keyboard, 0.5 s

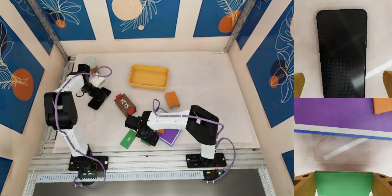R -14 931 286, 0 100 -1, 87 -1 -50, 60. L -322 900 556, 13 97 21, 87 0 -49, 93. Camera 961, -2 86 51, 100 2 0

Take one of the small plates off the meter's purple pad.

R> f11 w1 x6
